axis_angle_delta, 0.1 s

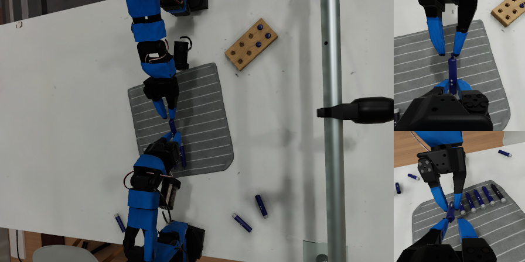R 13 -20 116, 2 86 -51, 99 -9 -12, 14. L -10 31 95, 0 -51 -86, -100 0 1, 11. Camera -263 -25 665, 34 7 -94, -94 -1 -34

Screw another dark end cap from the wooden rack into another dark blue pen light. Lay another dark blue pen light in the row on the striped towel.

right position: 0.0 -1.9 0.8; rotation: -0.16 -0.85 0.51 13.7; gripper: 1.9
left position: 0.5 2.1 -1.7; rotation: 0.64 0.35 0.69 7.3; gripper: 0.0
